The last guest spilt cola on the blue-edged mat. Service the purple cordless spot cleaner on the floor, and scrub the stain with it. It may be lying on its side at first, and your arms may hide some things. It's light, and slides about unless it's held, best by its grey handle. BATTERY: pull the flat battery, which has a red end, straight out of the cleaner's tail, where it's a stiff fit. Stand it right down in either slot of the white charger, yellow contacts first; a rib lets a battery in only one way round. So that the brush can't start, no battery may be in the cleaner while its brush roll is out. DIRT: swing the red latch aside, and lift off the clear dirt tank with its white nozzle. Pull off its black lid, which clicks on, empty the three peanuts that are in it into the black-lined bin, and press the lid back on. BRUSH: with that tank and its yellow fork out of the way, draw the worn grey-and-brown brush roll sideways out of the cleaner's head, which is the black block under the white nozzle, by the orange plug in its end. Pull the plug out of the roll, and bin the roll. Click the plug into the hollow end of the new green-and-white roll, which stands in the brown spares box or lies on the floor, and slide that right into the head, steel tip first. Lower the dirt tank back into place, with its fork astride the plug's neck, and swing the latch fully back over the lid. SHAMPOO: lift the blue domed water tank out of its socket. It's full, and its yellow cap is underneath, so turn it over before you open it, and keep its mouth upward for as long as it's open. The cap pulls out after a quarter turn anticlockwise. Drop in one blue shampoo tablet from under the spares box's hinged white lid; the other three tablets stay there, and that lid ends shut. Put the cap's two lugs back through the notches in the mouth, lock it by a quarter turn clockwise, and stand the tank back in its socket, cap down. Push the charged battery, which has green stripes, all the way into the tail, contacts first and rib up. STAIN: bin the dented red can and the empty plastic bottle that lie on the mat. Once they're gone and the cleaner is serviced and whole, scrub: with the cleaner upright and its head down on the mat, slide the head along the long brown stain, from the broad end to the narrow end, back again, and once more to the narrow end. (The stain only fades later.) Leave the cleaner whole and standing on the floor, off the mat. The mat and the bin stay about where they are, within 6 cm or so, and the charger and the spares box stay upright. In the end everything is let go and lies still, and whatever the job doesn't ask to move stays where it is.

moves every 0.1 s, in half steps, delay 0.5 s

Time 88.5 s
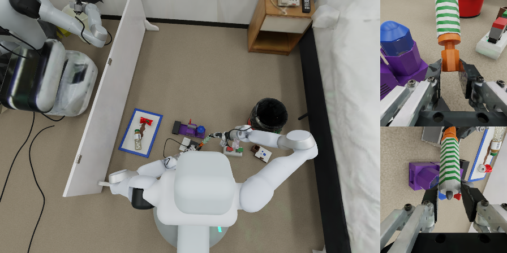C572 R537823342434573518426433500029e627695294 L522841329575537555558503418022e399762254

R490508479 L523468503504504493490
R490508479 L523468503504504493490
R490506479 L523468503504502493490
R490506479 L523468503504502493490
R490508479 L523468503504502493490
R490508479 L523468503505502491490
R495504488498498499490 L523468503505502491490
R499502497500500500490 L523468503504504493490
R503496499 L523468503504504493490
R506490497 L523468503504502493490
R509488496 L522472500504502493490
R511488497 L519478498503502495490
R505494496500500500524 L514484498
R502500496500500500524 L510488498
R499502493498498499520 L506492501
R501502494498498499506 L485514503
R502502496 L483518502
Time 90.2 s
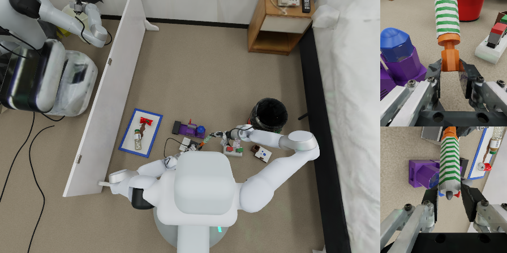C572 R538821343434573518426433500029e628694293 L524839330576535555558503418022e400762255

L483518502
L483518502
L483518502
L483518502
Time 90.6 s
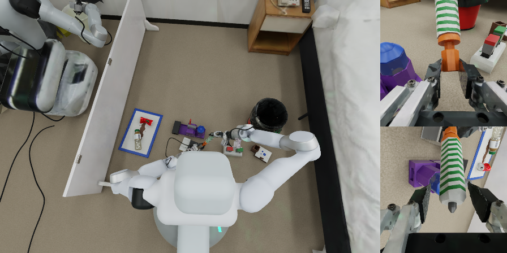C572 R538820343434573518426433500051e628693292 L528834329578531554556502417022e400763255

L487514503
L493508501
R515484497 L496506500
R531468493 L496504500
R536458492 L463490497
R533458488e533482445 L432476492
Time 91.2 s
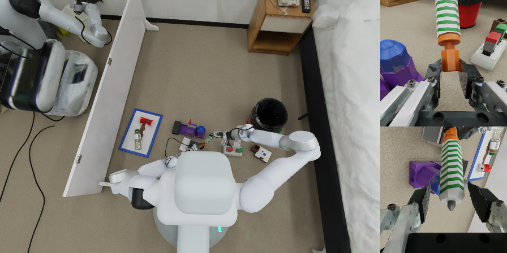C572 R539821342434573518426433500051e628693292 L527835329578532554556502417022e400762255

R506478501489514503500e516498472 L398480488497498501490
R481500515479528505500 L388486482495496502490
R461512518469532507500 L377506481485480512490
R459518522464538508500 L381516481475466518490e451440450
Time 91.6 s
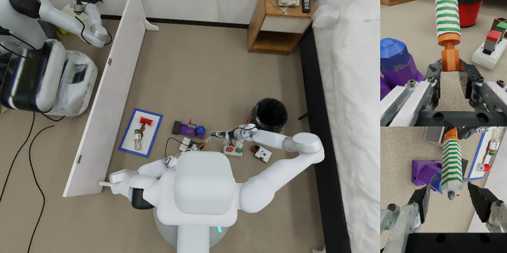C572 R543817342434573517426433500051e630691289 L526835329578532554556503417022e399761254

R458520528464540508493 L390524477470464518490e464452452
R458522528465540507493 L389532479469462520490
R457522527463540506494 L392552482470462523490
R456522529462540508500e476536528 L402564481471464521490
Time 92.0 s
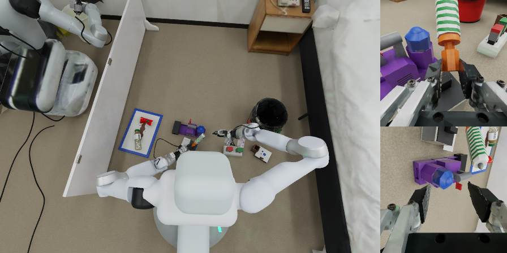C572 R543814343435573518429432517051e632690285 L504833327574537556560502420022e387750250

R456522529465540507500e478540525 L413582485471462521490
R457522532465542507500 L422596489471462521490
R454520528464542508500 L446604492473466518490
R458522530464542508500 L455608499476470519490e561574487
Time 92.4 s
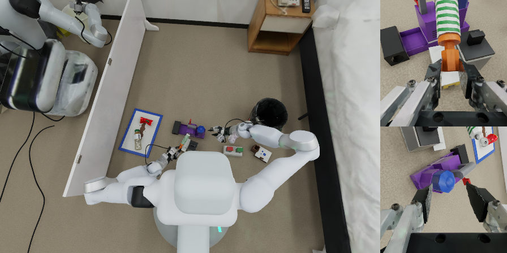C572 R535818348436574517444438555045e627694293 L479841323550559563580497440022e380740243

R458522528462540508500 L478572516487484511490e549558492
R458522530462540508500 L491536522495494504490
R459520531464542508500 L490518520
R461520527465542507500e475548510 L500510518
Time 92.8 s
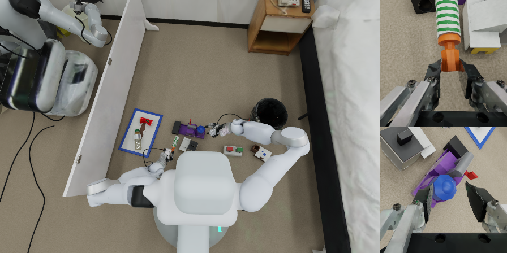C572 R526822354437576517469455584044e622701299 L463858320523578558593499464022e383745241

R469516520470532505500e481542506 L496506507
R474510516478524507500 L497504501
R488508510489512503500 L498502499
R497504501 L498502499
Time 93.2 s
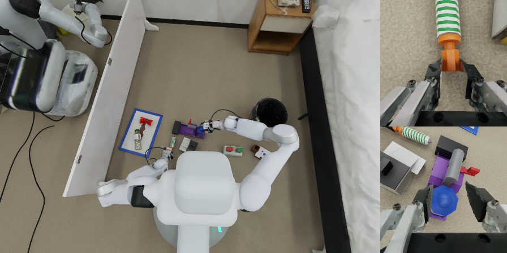C572 R517826360437576515499480598044e615707305 L459870323512584553596503473022e391754240

hold
hold
hold
hold
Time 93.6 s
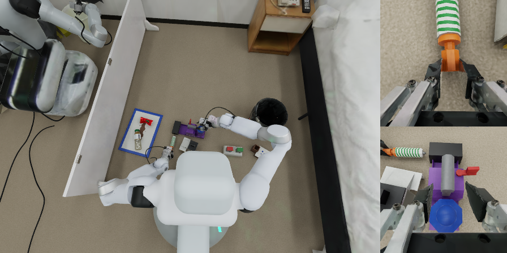C572 R511829363437576514520499598044e611714306 L460871324512584553596503473022e391755241

hold
R485524503498502499500
R469548507497502496500
R465552507
R471542508
R479534510
R479530510
R487516507500502500460
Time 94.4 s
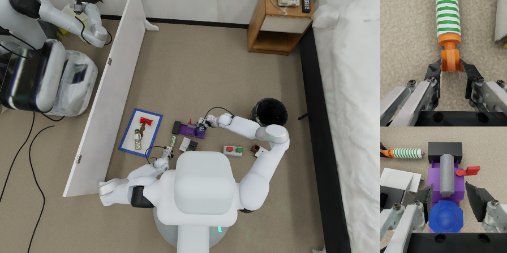C572 R509832364437577514522500598044e609716307 L460871324512584553596503473022e392755241

R498506504500502500460
R501500503500500500468
R502500501500500500476
R502500501500500500476
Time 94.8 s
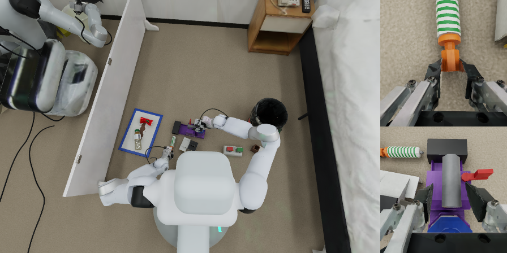C572 R503840365438578513522501598044e602722310 L460871324512584553596503473022e392755241

R500500500500500500476
hold
hold
hold
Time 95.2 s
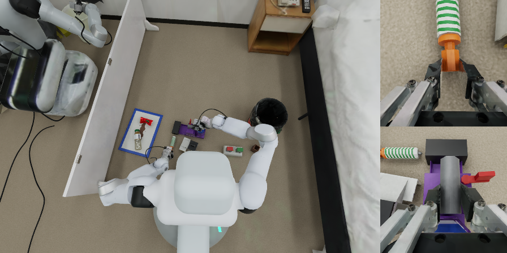C572 R502841365438577513522501597024e600723311 L460871324512584553596503473022e392755241

hold
L502500505502500496490
L503502513505498494490
L502502514505498496490
L503502513
L506500514
L506498519
L505498521
L505500521
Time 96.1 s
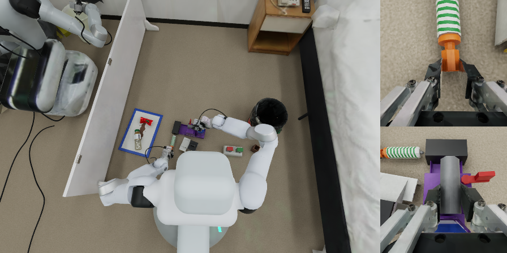C572 R502841365438577513522501598024e600723311 L460871326513582555597502474022e392756241

L506500523
L506500523
L505498521
L504498518
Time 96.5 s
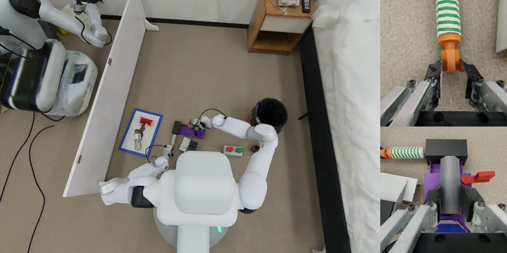C572 R502841365438577513522501598024e600723311 L460872328514582555597502474022e393757242

L503498511
L502498505
hold
hold
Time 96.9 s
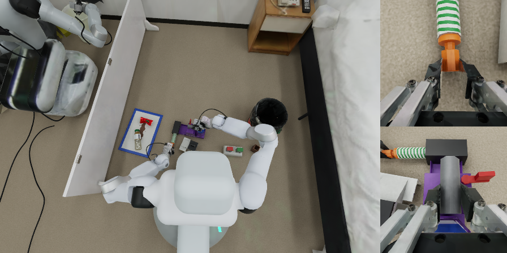C572 R502841365438577513522501597024e600723311 L461872333513582555597502474022e394758244

L505498516
L509500531
L512498547
L512498551
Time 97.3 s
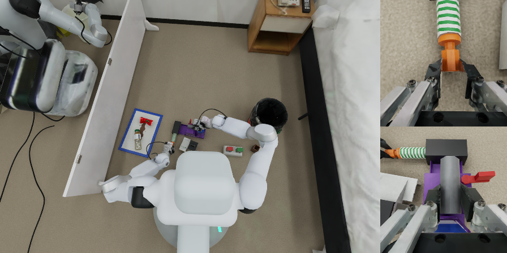C572 R502841365438577513522501597024e600723311 L462872334514582555597502474022e395759245

L513498554
L513500554503498499490
L512500547
L511500540
L507500531
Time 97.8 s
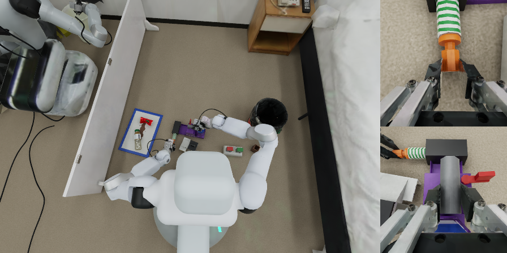C572 R502841365438577513522501597024e600723311 L463872341514582555597501474022e397761248

L506500523
L505500516
L504500513
L503500506
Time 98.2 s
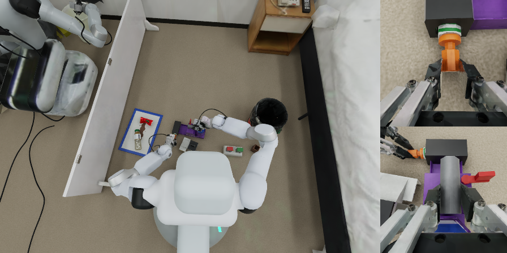C572 R502841365438578513522501597024e600723311 L465871351513582556597501475022e401763253

hold
hold
hold
R498500499500498500520 L502500501501500498521
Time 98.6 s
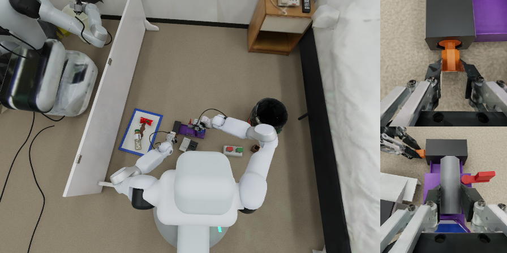C572 R502841366438578513522501597024e600723311 L466872355513582556597502475022e403764256

R498500499500498500520 L502500501501500498521
R500500500500500500518 L500500500500500500518
R501500503500502500506 L498502499499500502506
hold
L497502496
L496502495
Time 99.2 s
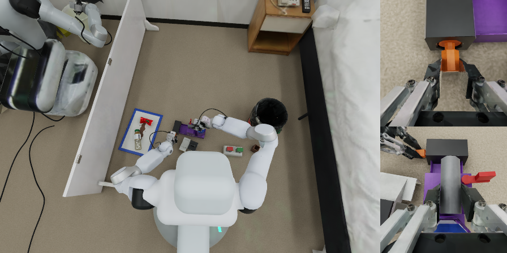C572 R502841366438578513522501598031e600723311 L467871356514581556597501475029e403765257

L496502495
L496502495
L496502495
L497502496
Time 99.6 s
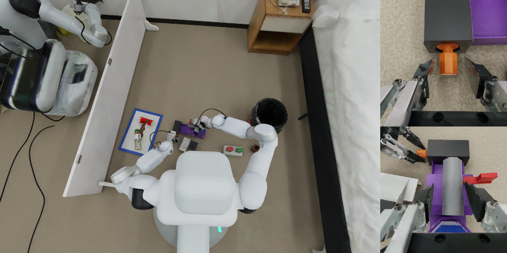C572 R502841365438577513522501598043e600723311 L467871356514581556597501475041e404765257

R515482497 L493482483
R530464495 L491464469
R556452488504496493500 L498432465495494497500
R569450475506490488500 L507406465489488494500
R593460456509480478500 L525376477481476488500
R610472444514474469500e566440460 L538362484475468483500
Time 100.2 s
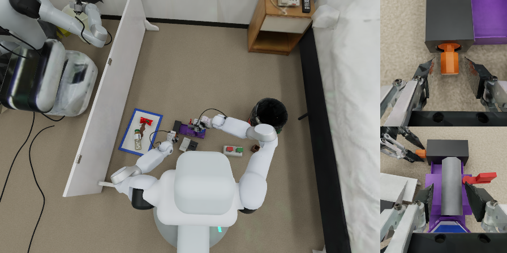C572 R502841365438578513522501597043e601722310 L467870356514582556597501475041e403764256

R616480436513472466500e565446453 L552360491473462479500e531524514
R613482434512474468500 L549370487470458480500e545530535
R612486436512474468500 L548392489469458482540
R615490434512474468500 L547414488467456481540
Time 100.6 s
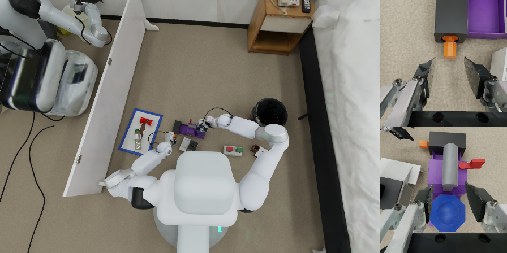C572 R515833362443581513518497598043e611714307 L465857348510586551599499483041e398761252

R617496434511474470500 L546444485465456480540e483464602
R617498434509474469500e546474436 L542462488467456481530e439424622
R617504434510474467500e544482433 L527492487466458487518
R614506435511476470500 L534512482465458484508
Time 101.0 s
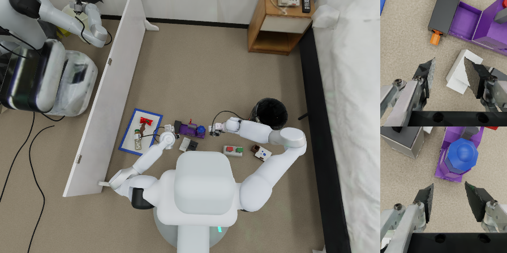C572 R540829351463592513496484599043e623702298 L473831344509594532598486515047e403764255

R614512433511476470500 L536538478462456482500e515500523
R617518434511476470500 L536552483462454482500e515504515
R615524434509476469500 L534576482463454485500
R618528433510478467500e527508431 L535592480463456485500
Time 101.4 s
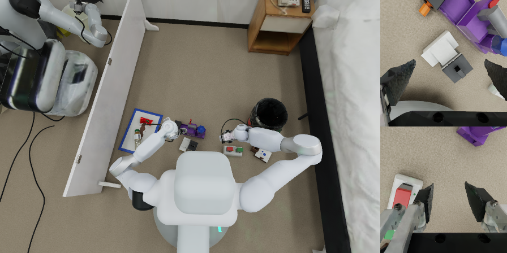C572 R565829339483597517472479594043e632694287 L483820340517598511584480550096e404760272

R615532434511476470500e525516430 L524586479469464486500
R615540429508478471500 L513570489476472490500e523518487
R615548434509478469500 L505538496487484495500e510508498
R617552434510478467500 L501516498496494500500
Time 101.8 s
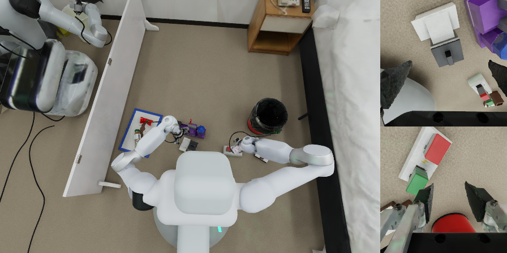C572 R590832327502597525451479584043e638691274 L491827336530595492561488578100e406760276

R619560431509478466500e502544488 L503504499
R615566434509476466500e497558492
R595556448507482474500
R569546457504486479500
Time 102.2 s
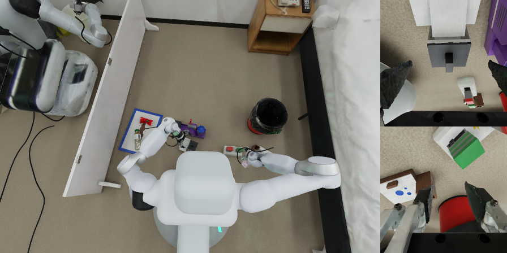C572 R613838316518591537432484572043e642693263 L496842333541589482541500591100e412765274

R535522484504492488500e503530463
R522508489
R504500500
hold
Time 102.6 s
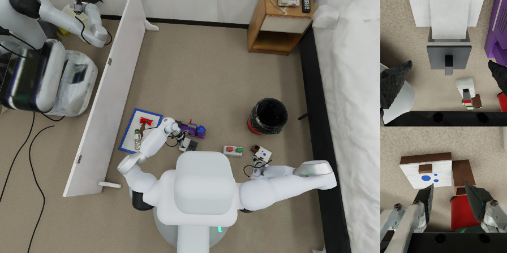C572 R635849305531582548419496559043e642701262 L496842333541589482540500592100e412765274

hold
hold
L509520496
L518540491
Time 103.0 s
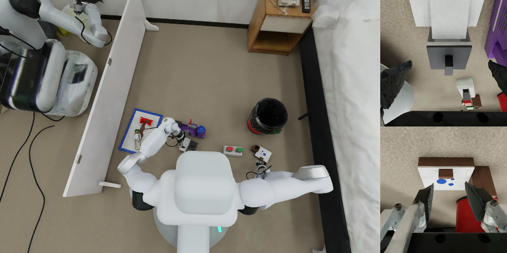C572 R641853301534579551416500555043e642707258 L496843333541589482540500592100e413765274

L523556485
L523560485
L523556487
L520552488
L514540491
L509530491e522512491
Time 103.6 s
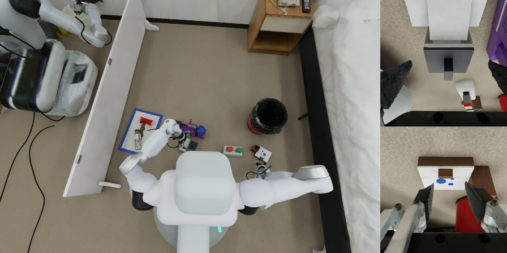C572 R641853301534579551416500555043e642707258 L499848332542589482539500592100e415767273

L504514497500502500460e515510492
L501504498500502500460
L496500503500500500460
L497498501500500500460
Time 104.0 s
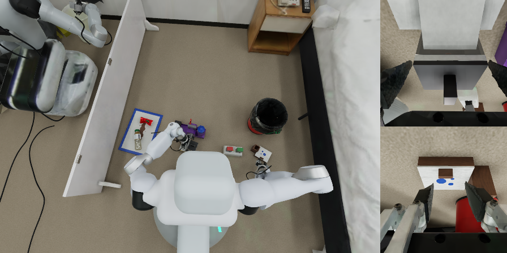C572 R642853301534579551416500555043e642707258 L504858330542589482539500592100e420770273

L497498501500500500460
L497500501500500500460
L497484501
L497468501
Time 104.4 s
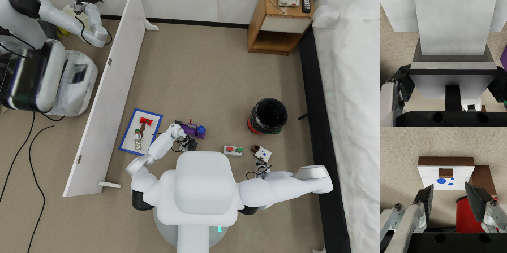C572 R642853301534579551416500555043e642707258 L505861329541589482540500592075e423771272

L501458503
L505454507
L503470506
L503486506
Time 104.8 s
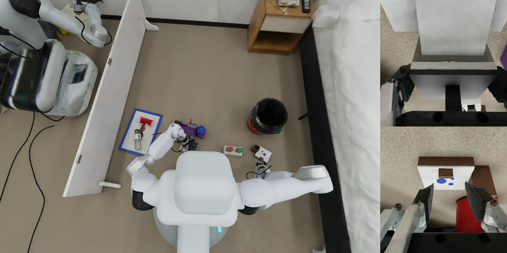C572 R642853301534579551416500555043e642707258 L505861329541589481540501592076e423771272

L502492505
L500494504
L500494504
L500494504
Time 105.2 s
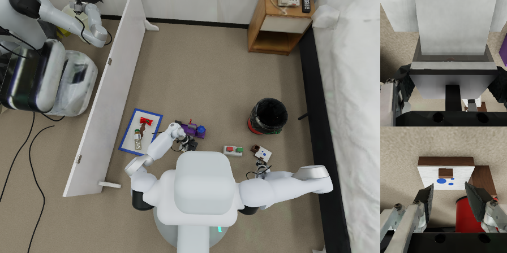C572 R642853301534579551416500555043e642707258 L505855328541589481540501592076e421770271

L502492505
L502492505
L500494504
L500496504
L500496504
L501496503
L501496503
L500496504
L500496504
L501496503
L501494503
L500496504
L500496504
L501496503
L464490508501498498490
L426486512501496498490
L390482529502492501490
L387476541500490500490
L400470572501488498490
L413470595502488501490e498488530
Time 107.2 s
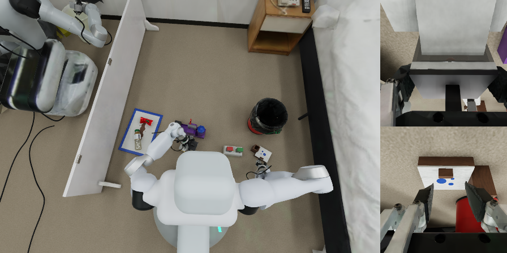C572 R642853301534579551416500555043e642707258 L504854328542589481540501592076e419770271

L448468617503488499490e529494558
L477472628501488498490
L509474631501488498490
L526478628500490500490
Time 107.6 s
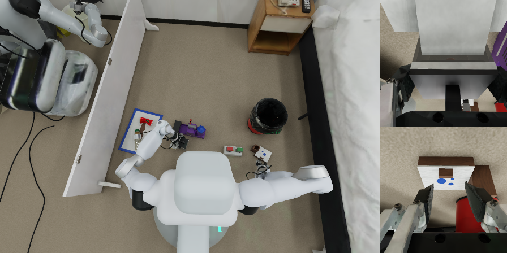C572 R642853301534579551416500555043e642707258 L484851334543589483534501594076e410765270

L537496576
L538512526e543502525
L524520497e525510499
L522510496
